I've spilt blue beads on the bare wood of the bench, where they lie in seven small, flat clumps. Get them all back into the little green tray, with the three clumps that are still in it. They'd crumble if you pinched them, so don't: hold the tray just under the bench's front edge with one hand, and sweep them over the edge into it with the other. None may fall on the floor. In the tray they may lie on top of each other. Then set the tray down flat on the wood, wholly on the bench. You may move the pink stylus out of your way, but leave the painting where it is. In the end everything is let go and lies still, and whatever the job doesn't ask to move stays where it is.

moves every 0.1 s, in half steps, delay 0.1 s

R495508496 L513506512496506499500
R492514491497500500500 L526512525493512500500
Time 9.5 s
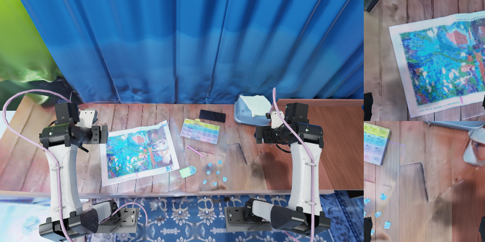C558 R595677343498590543600501503090 L418675342500589546600499502090

R486526485494500501500 L546520539486520499500
R481530478 L555522546484524501500
R476536472496502502500 L570526550480530503500
R476540469494502501500 L580534547478532503500
R475546466494504501500 L599544544474536505500
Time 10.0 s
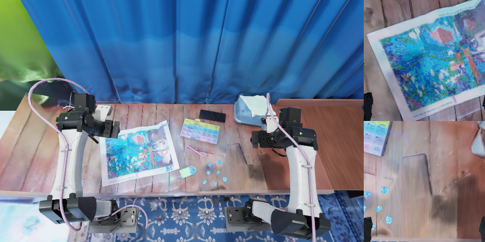C558 R591684339497592539600502504090 L430681352508593536599498484090

R475554464494504501500 L610552540471538508500
R477558460493504500500 L621560528469540512500
R477558460493504500500 L626566519469540514500
R480556463493504500500 L626570504471540516500
R481560461493506500500 L628572493470540517500
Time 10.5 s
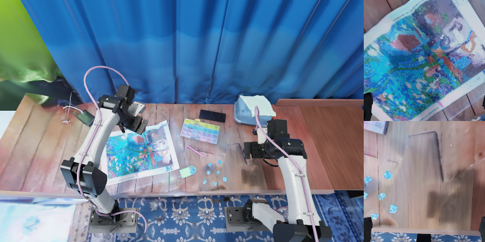C558 R585698330496595531600503504090 L461696361510598515588498452090

R484560461494506498500 L624574480473540520500
R485560459494504498500 L622576471473538520500
R488558459497504498500 L615580456473538522500
R490558460495506496500 L611582448475538524500
R493556462495506496500 L605584436477538528500
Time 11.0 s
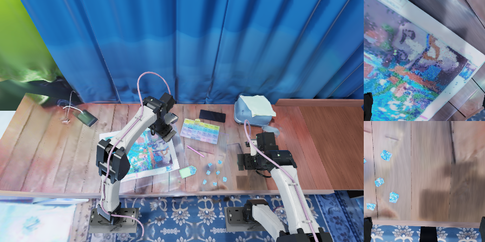C558 R581711321497596526600502504090 L490713356502600499570498429090

R494554465495504496500 L599584427478538529500
R498548469497504498500 L588584419480536530500
R499540472497504498500 L578582416481534528500
R500532477 L561574415483532530500
R500526480497504498500 L548568419484528528500
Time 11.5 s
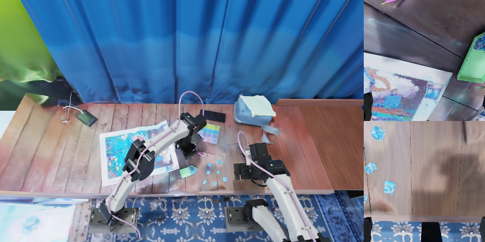C558 R580719316498597523600502503090 L511729342489599492551499414090

R502518487 L533558425487524528500
R503508492 L521552431488522526500
R504504495 L510542440490518523500
R502504494 L501536448490514523500
R502504494 L489520464493508520500
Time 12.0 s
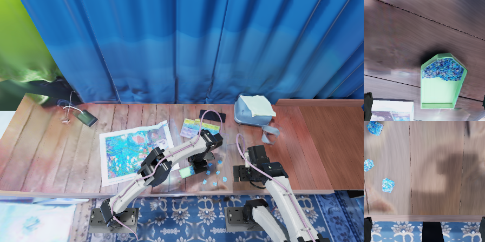C558 R580721315498597523600502502090 L521740330479597490537499407090

R503504492 L483510480495504516500
R502502494 L475502486495502516500
R502502494 L474500488495500514500
R501502496 L473500490495500514500
R501502496 L473500490495500514500
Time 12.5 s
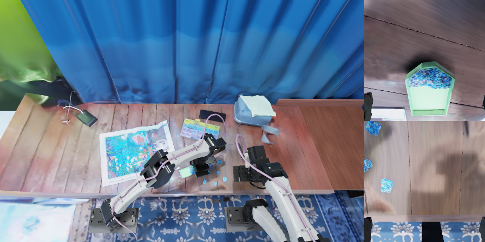C558 R580721314499597523600501501090 L521741328477597491535500406090

R501502496 L476502489495500514500
R501500496 L480502490494500511500
L488504493497500508500
L495500496
hold
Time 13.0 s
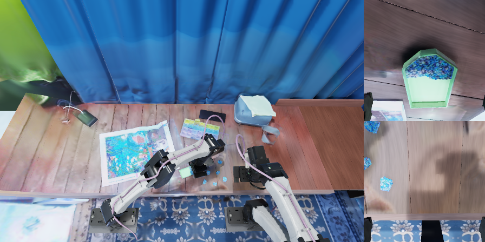C558 R581721314499597522600501501090 L518741327471595489535499406090

hold
L503498502
L503500502
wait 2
L503516500498500503489
L504534498497502508489
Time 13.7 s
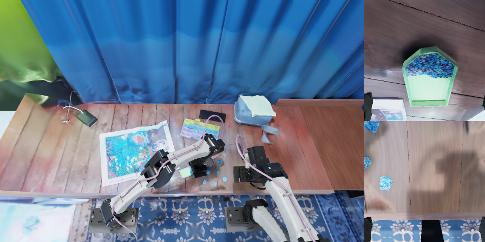C558 R581721314499598522600501501090 L518741327471595489535499406085

L502542497496502512494
L493544492495502514500
L490528490494502511500
L487516488496502509500
L487516488496502509460
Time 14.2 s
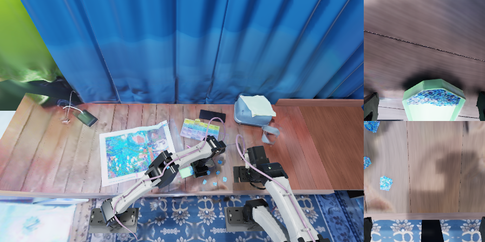C558 R581721314499598522600501501090 L520747328469594488534500406080

L488516489496502509460
L488516489496502509478
L490516490495500506492
L490516490495500506492
L490516490495500506492
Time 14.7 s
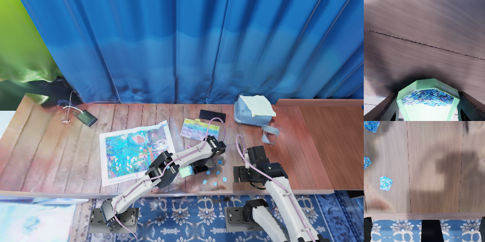C558 R581721314499598522600501501090 L520747328468594488534500406046

L488498489496500505490
L486480485499500502490
L486466469498500499490
L488454459501500496490
L504454461503516490490
L520452467508530483490
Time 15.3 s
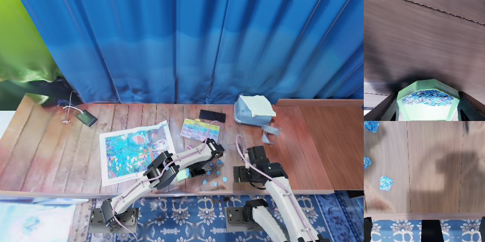C558 R581721314499598522600501501090 L514747321461591486533499405046

L528454476507548480490
L529454484507560480490
L529458482509572482490
L525460474508580483490
L526462462506584485490
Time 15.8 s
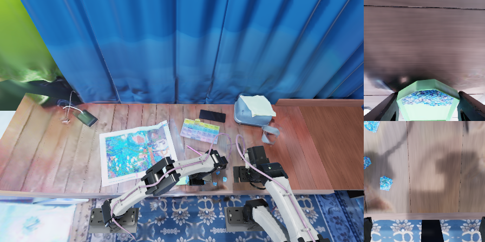C558 R581721314499598522600501501090 L514746312458591499498497400046

L531460458506588482490
L534462458506588482490
L534462458506588482490
L537464458506588482490
L538466456505588484490
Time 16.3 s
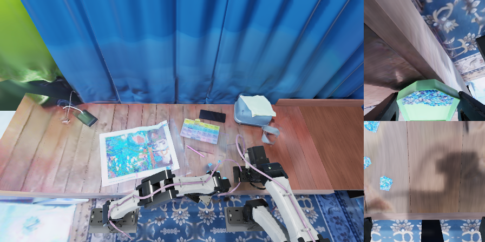C558 R581721314499598522600501501090 L514745299462590519446495416046

R484506495 L539466454503588482490
R469512492498500499500 L540466453502588484490
R442524484496500499500 L539466454502588484490
R431538476494506498500 L542466457502588484490
R417548471491512498500 L543468462502588484490
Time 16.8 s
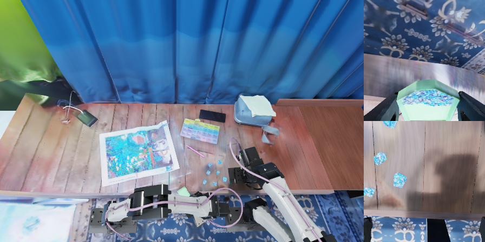C558 R569723311496598521599502510090 L514746286477590537408492461046

R414552471491518498500 L546468469499588484490
R411550476492522497500 L566480469506570485490
R410550477496522499500 L587490467512550484490
R410546480498522499500 L604504478520530483490
R409540485499520502500 L609518494521516486490
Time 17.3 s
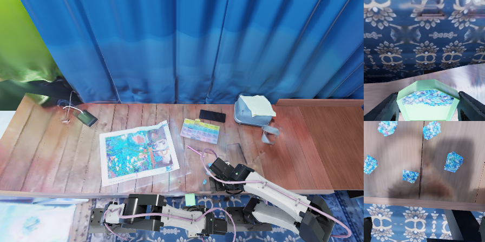C558 R552733303500599512599499510090 L522747279492589545400493495046

R423530493502520501500 L597522510522508487490
R431520499504516505500 L588514516521504488490
R458510503514514505500 L575502513520504487490
R480504507522510504500 L565496513516502489490
R496502509524508501500 L540488513512502491490
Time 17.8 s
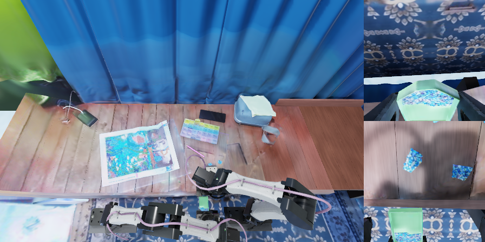C558 R539737301498599514600501505090 L537756280495583556400496498046

R504502511523508500500 L526480509508500493490
R513506510517506498500 L515476506505500494490
R514506508511506496500 L518474503503500492490
R514506508508504496500 L518478503502500491490
R514506505506502495500 L516478502502500491490
